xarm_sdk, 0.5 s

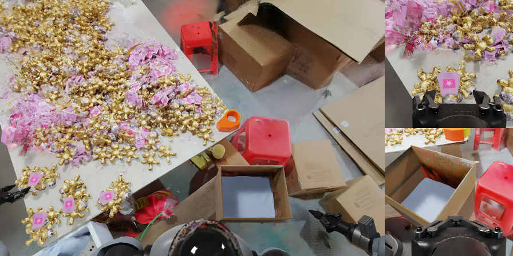R 200 -478 405, 46 47 -75, 57 -81 -15, 0. L 244 816 387, 58 -1 -82, -7 -100 -3, 72. Camera 78 20 1470, 42 2 -91, 5 -100 0
right.set_servo_cartesian([200.5, -477.8, 405.3, -168.5, -39.9, 27.9])
right.set_gripper_position(0)
left.set_servo_cartesian([244.4, 816.2, 387.0, -177.7, -35.1, -5.3])
left.set_gripper_position(594)

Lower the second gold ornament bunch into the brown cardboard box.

right.set_servo_cartesian([198.3, -478.9, 403.2, -168.3, -39.5, 27.5])
left.set_servo_cartesian([237.5, 821.9, 367.6, -179.0, -32.3, -2.6])
